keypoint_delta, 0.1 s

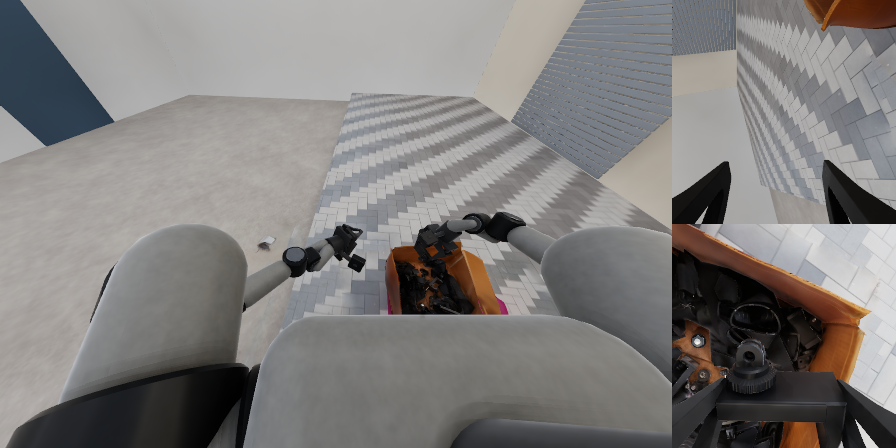R 313 545 392, -38 93 -1, -40 -15 90, 66. L 75 506 421, 73 35 59, -30 94 -19, 55. Base. Camera 964, 0 72 69, 100 0 0

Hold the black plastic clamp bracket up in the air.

R494498508470489539500497462 L516488501500510489517504479 B500500500
